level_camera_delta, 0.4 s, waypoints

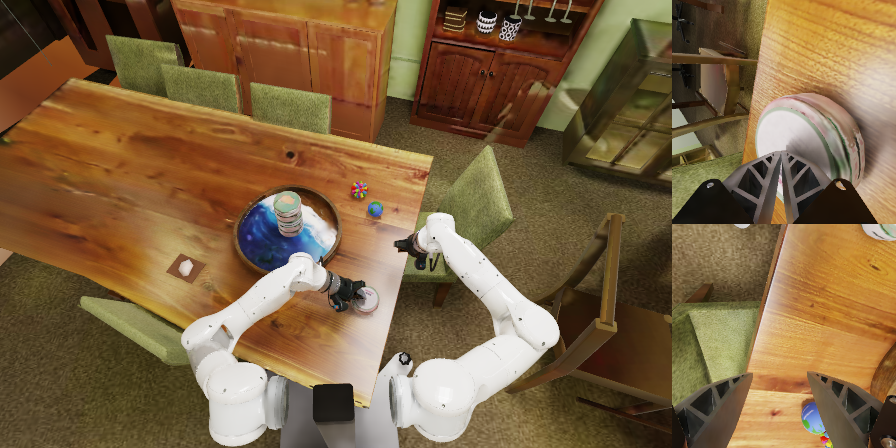R 231 1130 644, -13 93 35, -99 -14 -1, 44. L 74 1208 503, 69 73 1, -73 69 -1, 0. Camera 1259, -2 83 56, 100 2 0

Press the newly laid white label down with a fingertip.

R500500500500500500499 L497509502500499500500
